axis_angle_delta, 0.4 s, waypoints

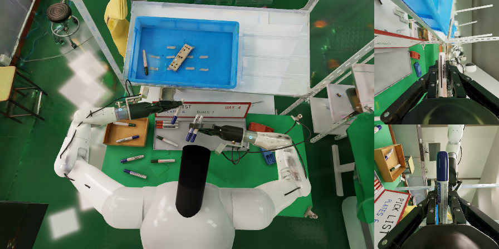R 346 -19 325, 17 98 0, -1 0 100, 16. L 455 42 341, 27 -95 -18, -6 -20 98, 16. Camera 32 10 1247, 33 -1 -94, 1 -100 1

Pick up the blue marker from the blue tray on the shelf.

right rotation: 0.31 -0.93 0.21 0.1; gripper: 0.0
left position: -5.7 -3.1 -1.6; rotation: -0.94 0.29 -0.15 11.9; gripper: 0.0
